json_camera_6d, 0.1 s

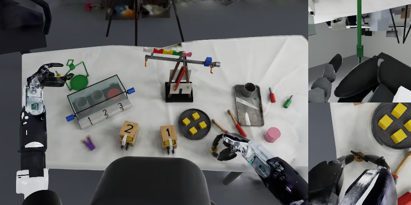R 204 160 913, -49 34 80, 17 -86 47, 19, tips 20 2 148, 12 47 145, 0 30 93, -13 21 91, -33 33 93. L -314 -117 947, 67 -55 50, -73 -60 32, 45, tips 19 -2 149, 29 67 138, 28 31 78, 40 30 74, 52 32 72. Camera 895, 0 -48 -88
{"right": {"position": [0.204, 0.160, 0.913], "rotation": [-0.853, -0.367, -0.371, 0.166, -0.865, 0.474], "gripper": 0.019, "thumb": [0.020, 0.002, 0.148], "index": [0.012, 0.047, 0.145], "middle": [0.000, 0.030, 0.093], "ring": [-0.013, 0.021, 0.091], "little": [-0.033, 0.033, 0.093]}, "left": {"position": [-0.314, -0.117, 0.947], "rotation": [-0.119, 0.582, 0.805, -0.732, -0.599, 0.325], "gripper": 0.045, "thumb": [0.019, -0.002, 0.149], "index": [0.029, 0.067, 0.138], "middle": [0.028, 0.031, 0.078], "ring": [0.040, 0.030, 0.074], "little": [0.052, 0.032, 0.072]}}

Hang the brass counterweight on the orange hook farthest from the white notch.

{"right": {"position": [0.202, 0.129, 0.899], "rotation": [-0.830, -0.410, -0.378, 0.206, -0.855, 0.475], "gripper": 0.000, "thumb": [0.020, 0.002, 0.148], "index": [0.012, 0.048, 0.145], "middle": [0.000, 0.030, 0.093], "ring": [-0.013, 0.021, 0.091], "little": [-0.033, 0.033, 0.093]}, "left": {"position": [-0.314, -0.117, 0.947], "rotation": [-0.120, 0.582, 0.805, -0.732, -0.599, 0.325], "gripper": 0.042, "thumb": [0.019, -0.002, 0.149], "index": [0.029, 0.068, 0.138], "middle": [0.028, 0.031, 0.078], "ring": [0.040, 0.030, 0.074], "little": [0.052, 0.032, 0.072]}}
